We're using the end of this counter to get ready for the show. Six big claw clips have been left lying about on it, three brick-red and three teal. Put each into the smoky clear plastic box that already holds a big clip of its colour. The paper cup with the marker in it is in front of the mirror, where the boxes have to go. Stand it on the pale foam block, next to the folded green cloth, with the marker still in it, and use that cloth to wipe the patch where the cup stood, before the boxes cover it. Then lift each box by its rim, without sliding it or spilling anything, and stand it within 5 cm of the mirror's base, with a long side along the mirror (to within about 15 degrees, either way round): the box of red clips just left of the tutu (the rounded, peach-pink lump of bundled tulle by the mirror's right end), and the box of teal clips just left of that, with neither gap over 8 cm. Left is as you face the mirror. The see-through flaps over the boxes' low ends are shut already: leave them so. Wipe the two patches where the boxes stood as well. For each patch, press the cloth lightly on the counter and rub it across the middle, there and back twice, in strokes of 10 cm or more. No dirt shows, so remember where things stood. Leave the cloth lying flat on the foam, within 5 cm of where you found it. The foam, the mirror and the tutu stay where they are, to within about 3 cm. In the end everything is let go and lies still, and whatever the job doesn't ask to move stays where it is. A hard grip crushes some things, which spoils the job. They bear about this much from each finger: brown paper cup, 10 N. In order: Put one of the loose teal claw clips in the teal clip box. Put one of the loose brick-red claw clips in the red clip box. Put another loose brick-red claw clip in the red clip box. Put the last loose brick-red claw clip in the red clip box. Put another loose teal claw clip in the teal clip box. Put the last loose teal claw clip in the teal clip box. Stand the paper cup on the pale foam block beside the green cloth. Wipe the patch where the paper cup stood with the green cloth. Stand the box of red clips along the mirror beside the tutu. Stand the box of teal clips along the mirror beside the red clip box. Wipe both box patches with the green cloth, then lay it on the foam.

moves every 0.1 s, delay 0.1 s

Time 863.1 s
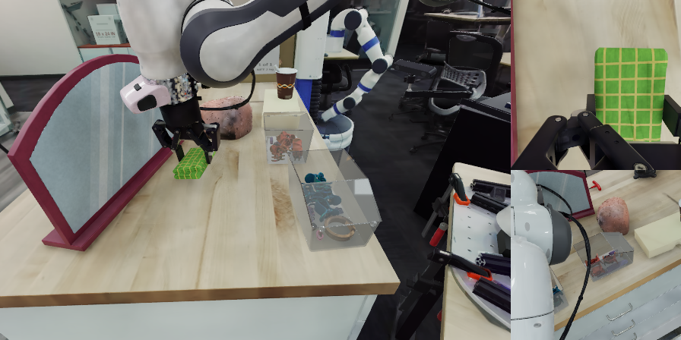C534 R462584375503598521599499488064e576486368

R495532500500497500490
R497525500
R498514500
R499507501
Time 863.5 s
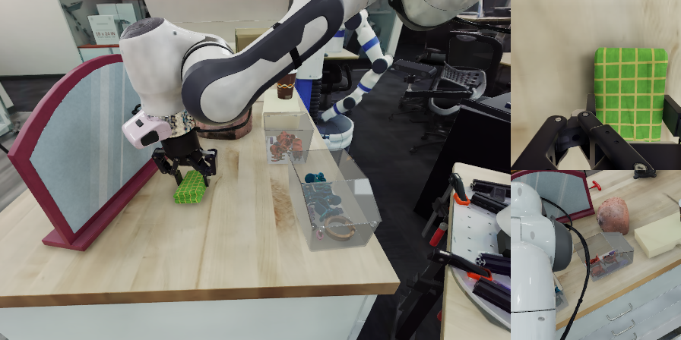C534 R461594375503598521600499490064e573492368

R500508501
R500510501
R500510501
R500510501
R500510501
R500510501
R500510501
R500510501
R500510501
R500510501
R500504500500500500514
R500499500500500500508
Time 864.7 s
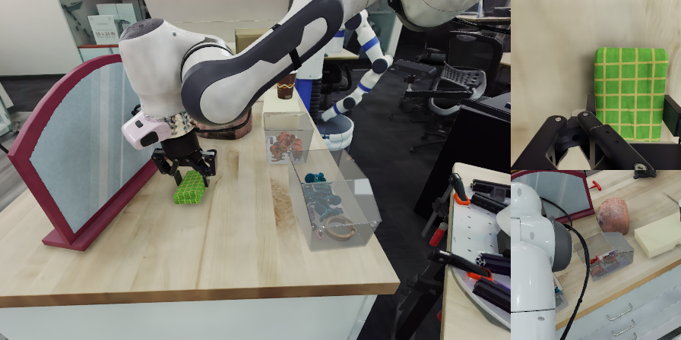C534 R461594375503598521600499490064e573493368

R500500500500500500508
R500502500
R500502500500500500460
R500502500500500500460
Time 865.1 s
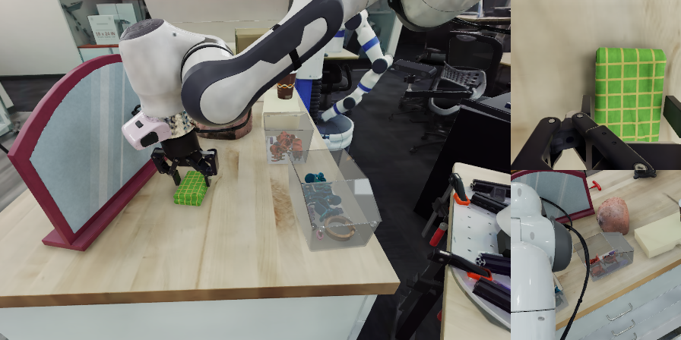C534 R461595375503598521600499490070e573493368

R500500500500500500460
R500500500500500500460
R500501500500500500460
R500502500500500500460
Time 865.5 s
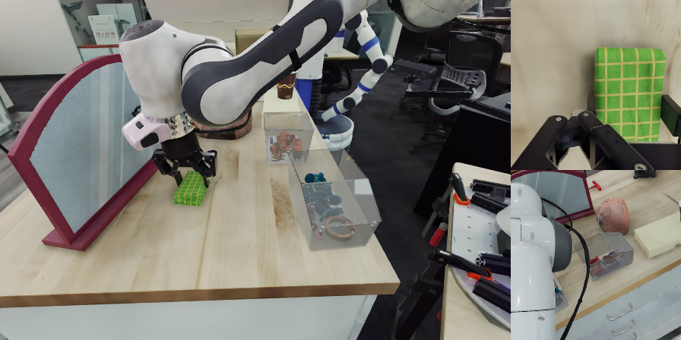C534 R461595375503598521600499490064e572493367

R500502500
R500502500
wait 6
R499501500
R499500501
R498500492
R498500484
R498500477
R499502478
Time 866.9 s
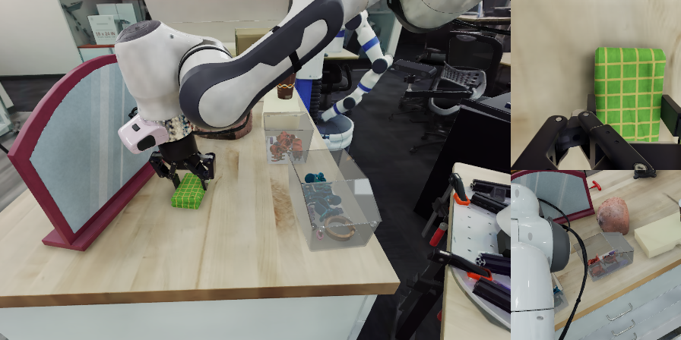C534 R460595370503598521600499491064e572493366

R499502480
R499503479
R499503476
R499504476
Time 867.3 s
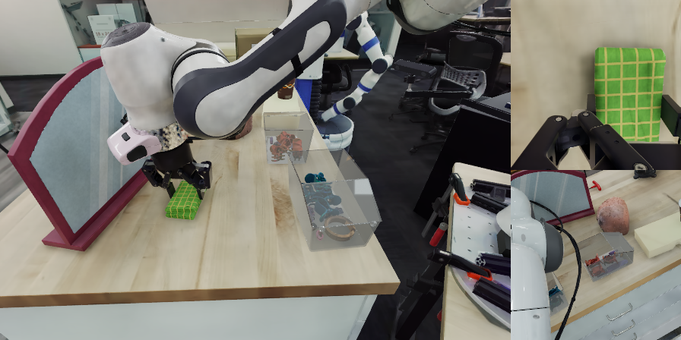C534 R459595362503598522600499491064e571494362

R499504477
R499500478
R500500477
R500499477
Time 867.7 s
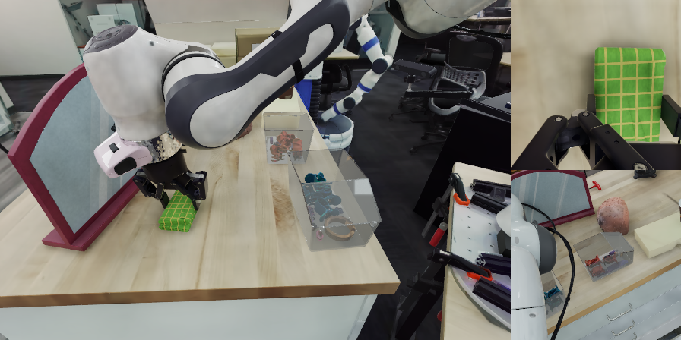C534 R458595353503598521600499491064e569495358

R499500478
R498502479
R500503496
R502505513
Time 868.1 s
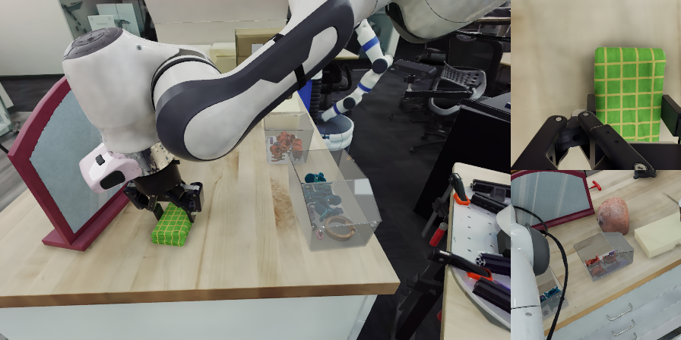C534 R457595346503598521600499491064e568495356

R503505524
R504504524
R505502521
R506501522
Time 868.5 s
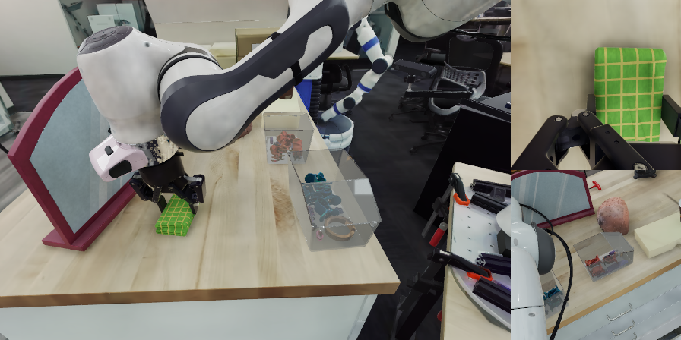C534 R458595354503598521600499490064e569495359

R505502523
R504502522
R504503520
R504500521
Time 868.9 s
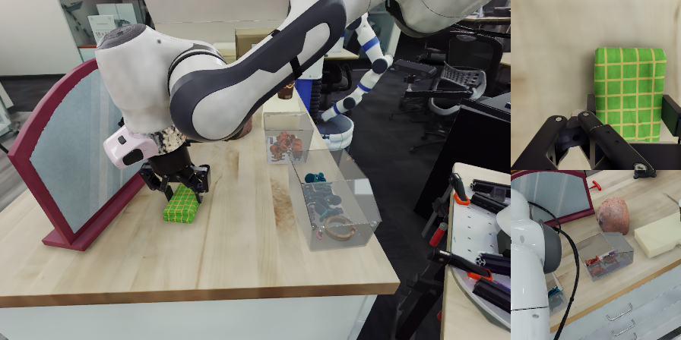C534 R459595362503598521600499490064e570494362

R504502522
R504502522
R504503521
R504501521
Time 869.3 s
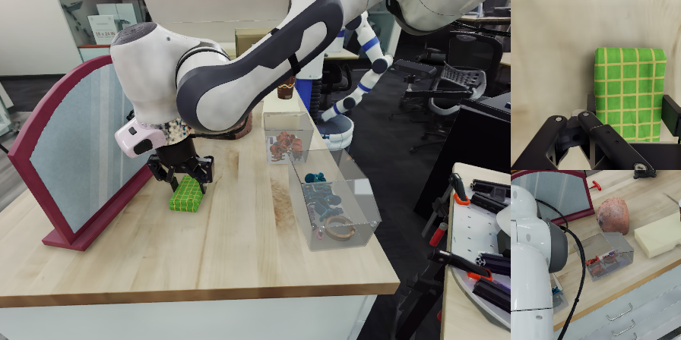C534 R460595372503598521600499490064e572494365

R502502505e502495500
R501503487e499496493
R500501475
R500501475
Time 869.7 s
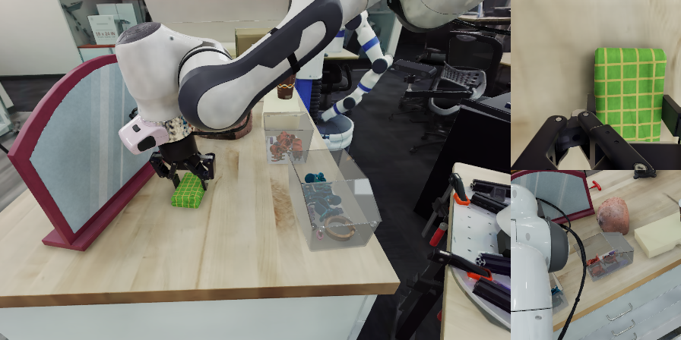C534 R459595369503598521600499491064e571493365

R500501480
R500502480
R500500477
R499502477
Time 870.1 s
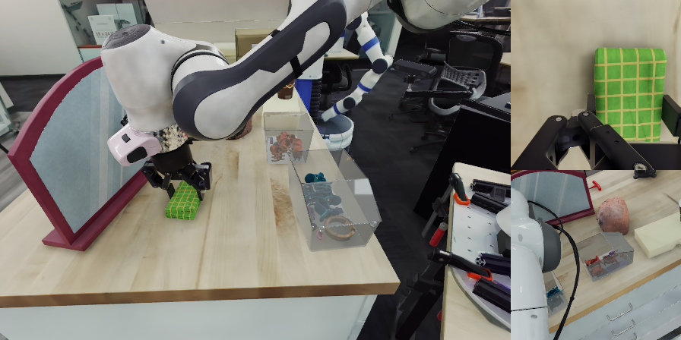C534 R459595363503598521600499491064e571493362

R499504478
R499504478
R499502477
R499502476
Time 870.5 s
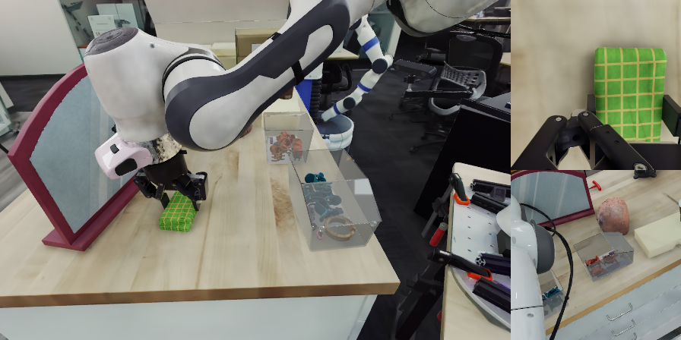C534 R458596354503598522600499491064e569494358

R499500477
R500500478
R501502496
R502504513
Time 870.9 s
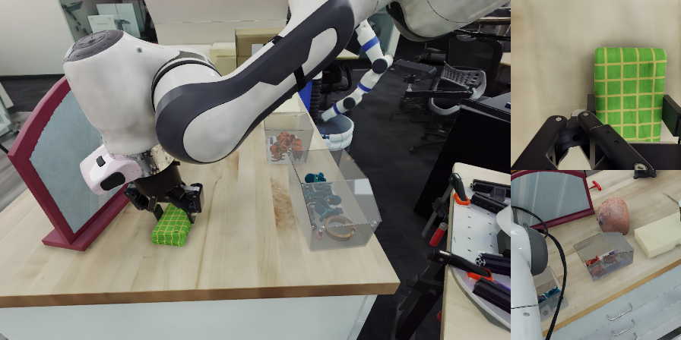C534 R458596346503598521600499491064e568495355

R503503524
R504502523
R505499520
R504499521
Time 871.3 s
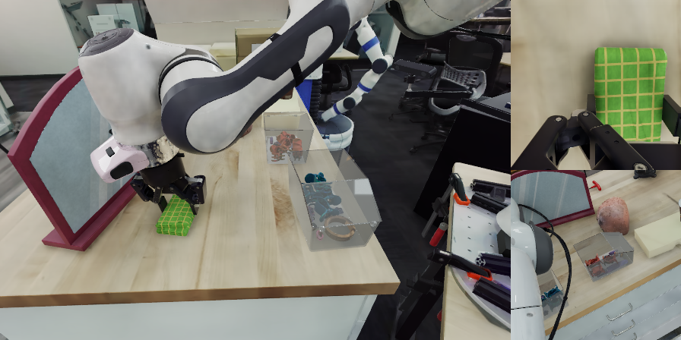C534 R458596354503598521600499490064e569495358

R504498522
R503500520
R504501520
R503500520
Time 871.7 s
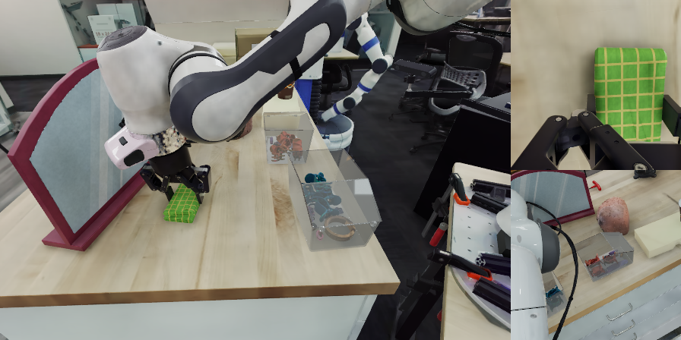C534 R459596364503598521600499490064e570494362

R503501512
R503499511
R503500511
R503501514
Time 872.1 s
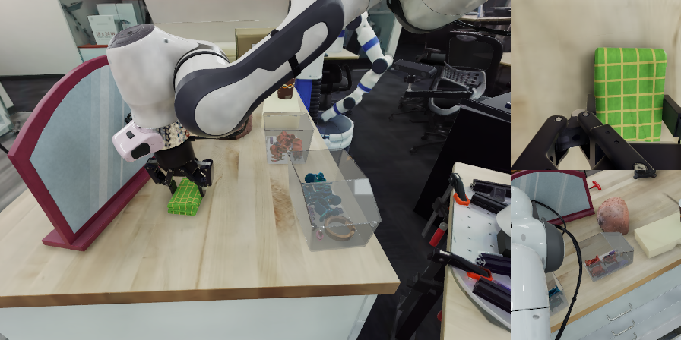C534 R460596369503598521600499490064e571493364

R502500508
R502500505
R502500506
R502501508
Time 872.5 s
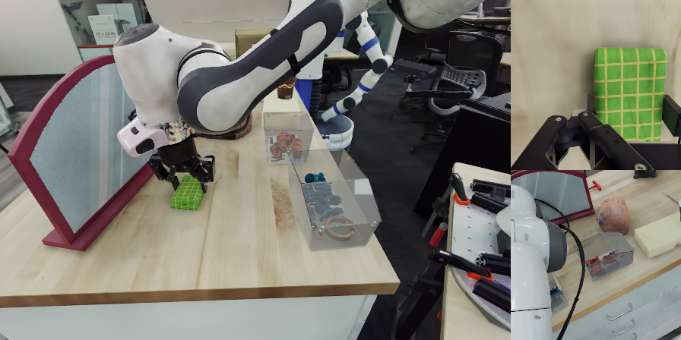C534 R460596372503598521600499490064e572493365

R502501509
R502501508
R502501507
R502501504
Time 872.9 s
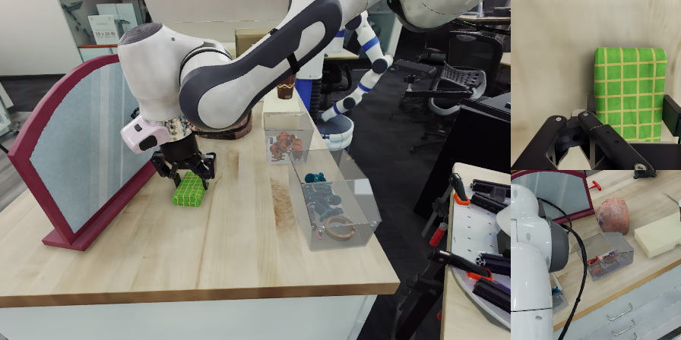C534 R460596375503598521600499490064e572493366

R501502501
R501502500
R501502500e501496498
R500500500
hold
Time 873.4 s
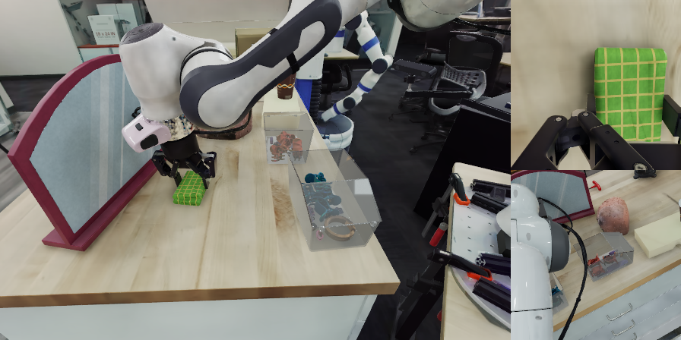C534 R460596375503598521600499490064e572493366

hold
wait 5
R501490500
R501479500
R521471497
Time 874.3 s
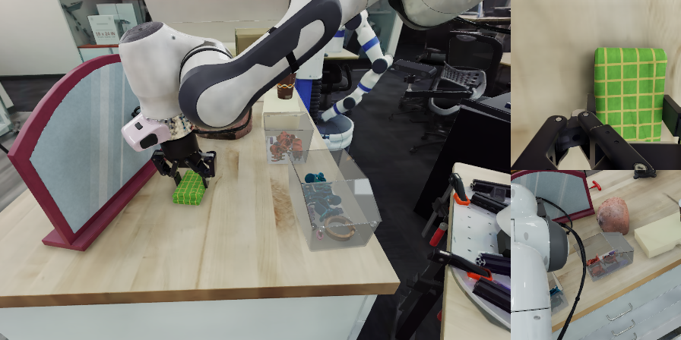C534 R460593375503598521600499490064e574488366

R541472492
R561483490
R565490489
R553503490
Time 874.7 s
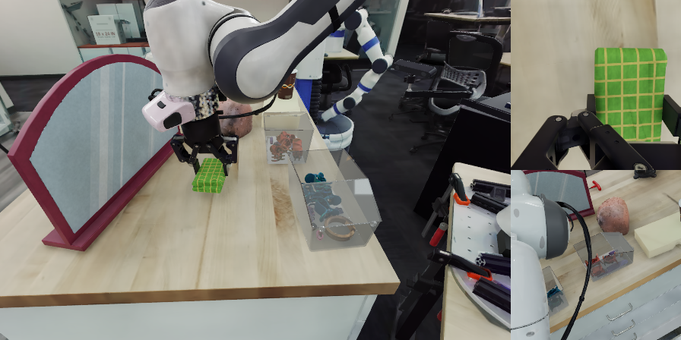C534 R477585373504598521600498490064e583474368

R537510492
R515520496
R504524500
R498516501
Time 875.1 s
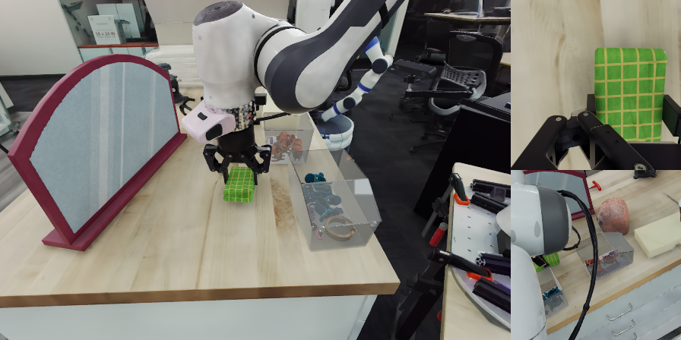C534 R490591370503598520600499490064e590466368

R498509500
R498501500
R499502500
R499502500
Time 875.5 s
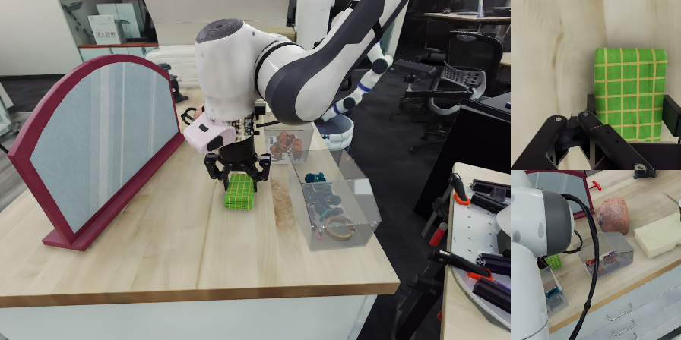C534 R490595370503598520600499490064e588468369

hold
R498498500
R498498500
hold
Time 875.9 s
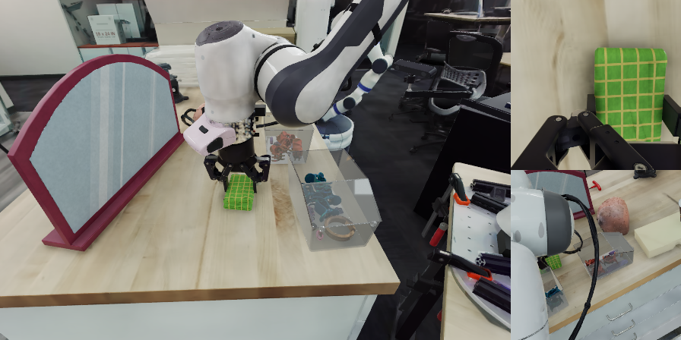C534 R490595370503598520600499490064e588468369

hold
hold
hold
R500499500500500500514
R501499500500500500514
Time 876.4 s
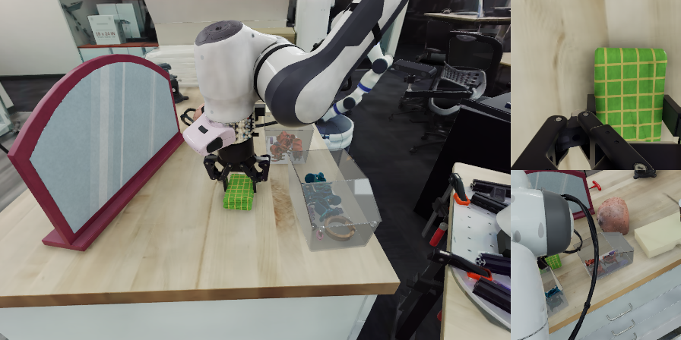C534 R490595370503598521600499490064e588468369

R500491498500500500514
R500483496500500500509
R503468496
R506460497
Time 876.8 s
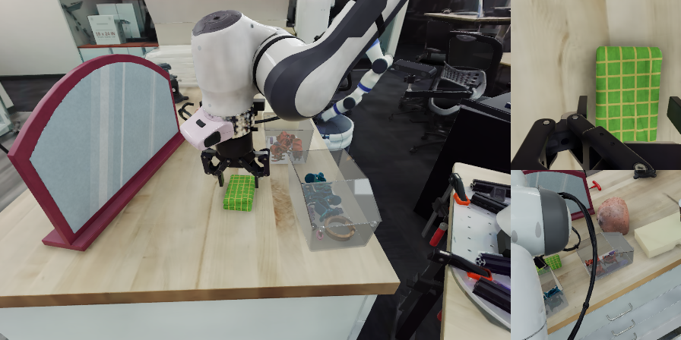C534 R489590369503598521600499490078e590466368

R519458514497499501460
R530463528495498501460
R538469542494498502460
R537472540494497502467
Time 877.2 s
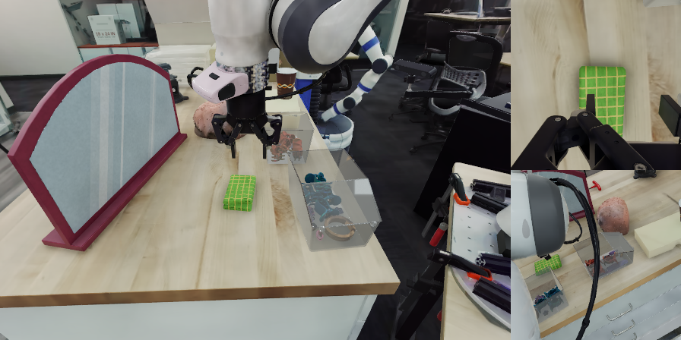C534 R499572380501598517600500492054e604454365

R538475537495497502477
R539477539495497502488
R539481541494497503500
R539484541494497503500
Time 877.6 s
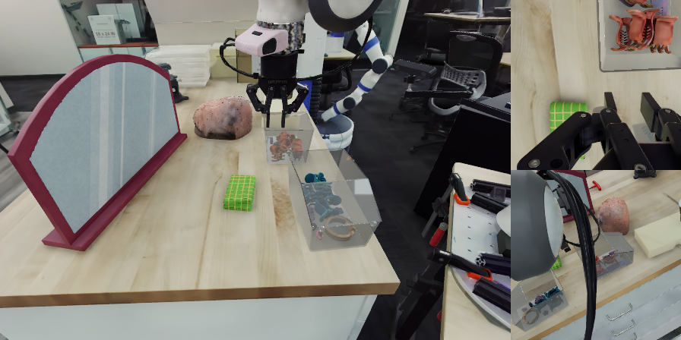C534 R513563396498599512600502495032e617446362

R539487542495497503500
R539489543495497502500
R535493539495498502500
R531496534495498502500
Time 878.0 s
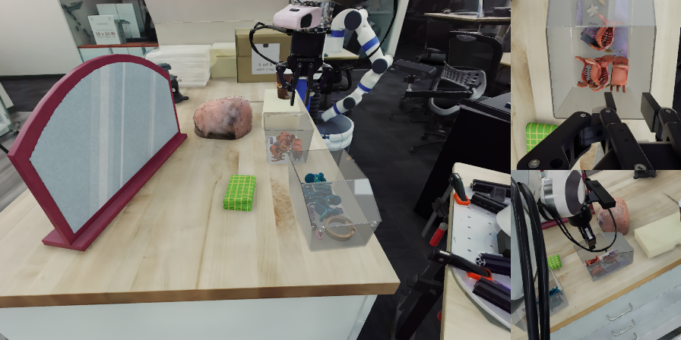C534 R531557416495600503600505498032e625442356

R520499521497498502500
R514499514
R506500504
R503499501
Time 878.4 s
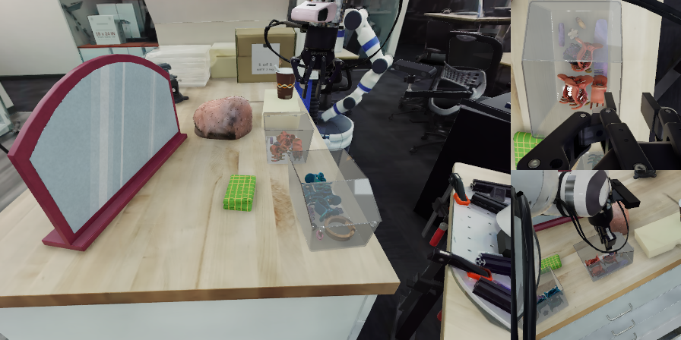C534 R537557423493600501600507500032e627442357

hold
hold
hold
hold
hold
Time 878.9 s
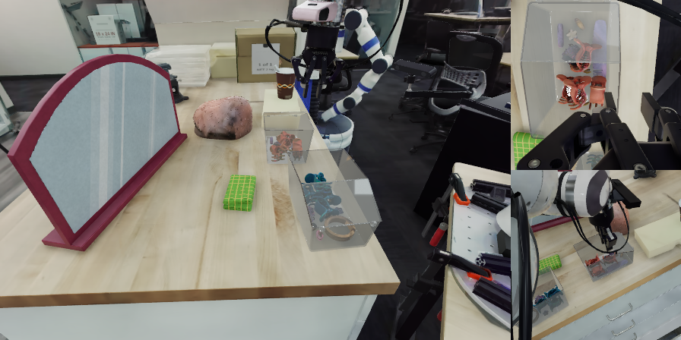C534 R537557423493600501600507500032e627442356

hold
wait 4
R499509500
R499518500
R498531501
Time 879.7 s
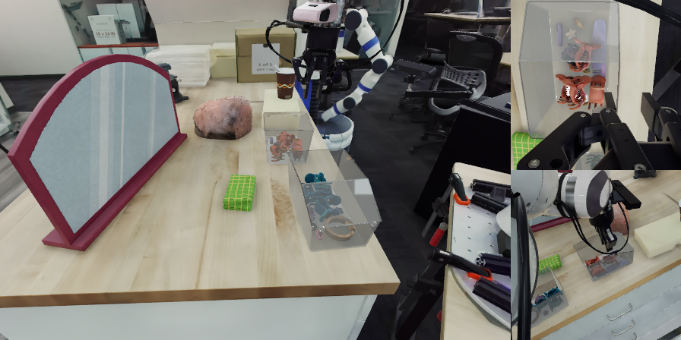C534 R537559423493600500600507500032e627442357

R496536501500500500500
R496529501
R497519501
R498512501
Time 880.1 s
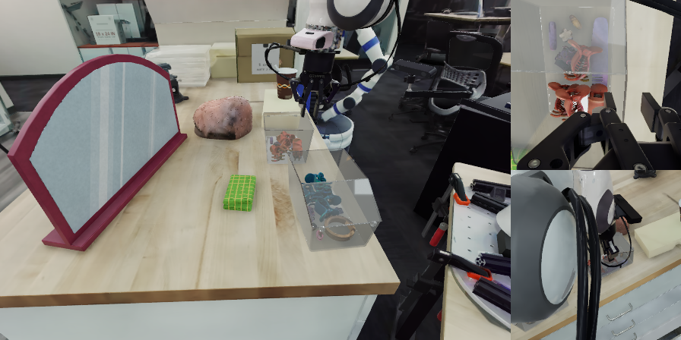C534 R537571423493600500600507500032e624445366

R498514500
R498515501500500500468
R498513502500500500468
R498507501500500500471
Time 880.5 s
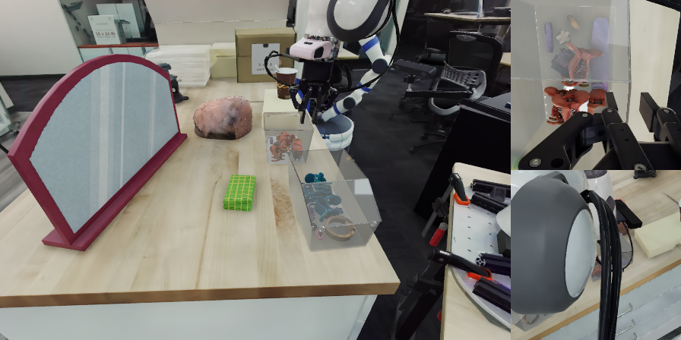C534 R536577423493600500600507500019e623446369

R498503501500500500481
R499500501500500500491
hold
R500500501500500500495
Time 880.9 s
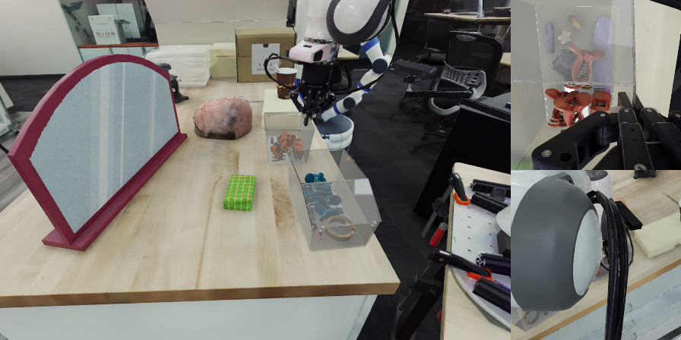C534 R536577423493600500600507500004e623446370

R499491501500500499495
R499482501
R487470489500501500495
R477466475500502500495
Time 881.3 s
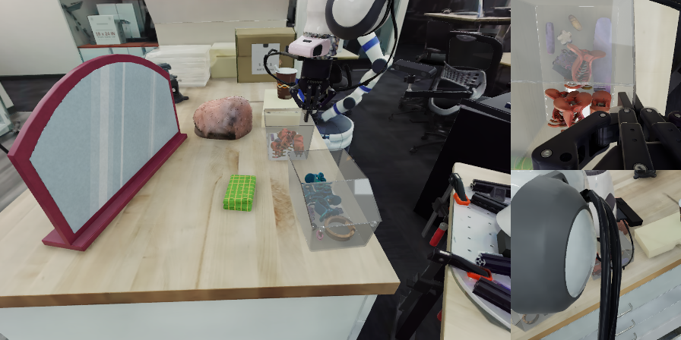C534 R535571422493600500600507500004e623445367

R465473462500503500495
R461480461500504500495
R454488465500505500495
R451490471500505499495
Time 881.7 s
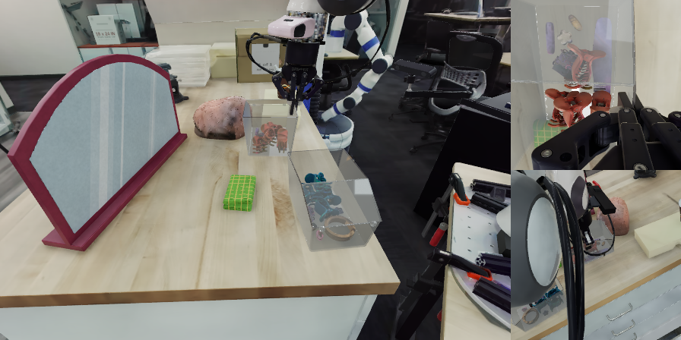C534 R521563408493600500600507495004e621445362

R445495480500504500495
R443498486500505500495
R441504495501505500495
R440506500501504499495
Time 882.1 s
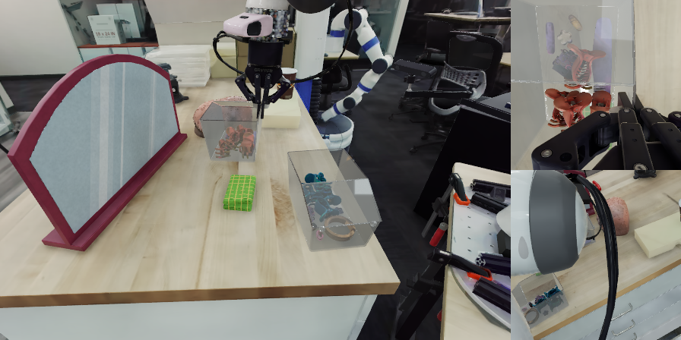C534 R496562399493600500599507488004e608454371

R440510509501505499495
R442512514500505499495
R452518514500503500495
R462522512501502500495
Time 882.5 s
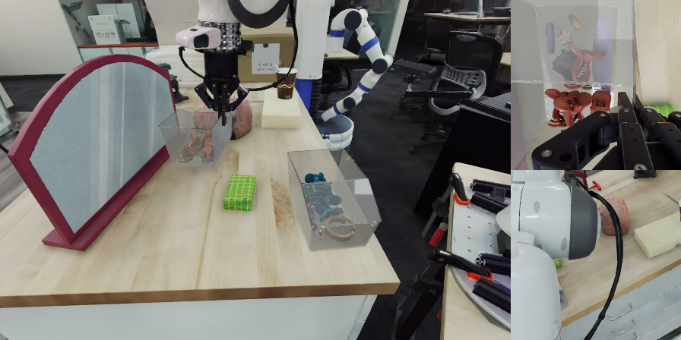C534 R475567402493600500598507483004e594468378

R481522507
R493519502
R500510500
R499505502
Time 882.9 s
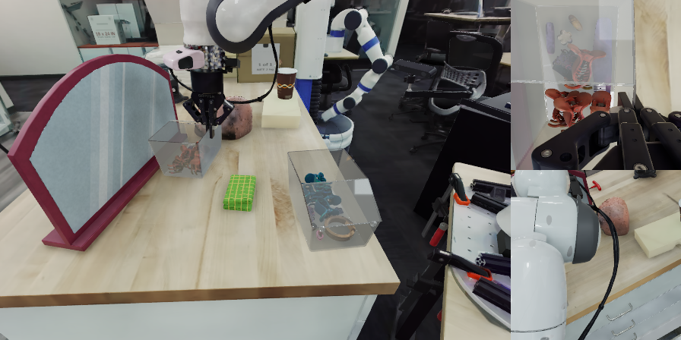C534 R469576404494600501598506482004e586479380

R499504501
R499505501
R499504500
R499504500
R499504500
R499504500
R499504500
R499504500
R499504500
R499504500
R500502500500500500520
R500500500500500500520
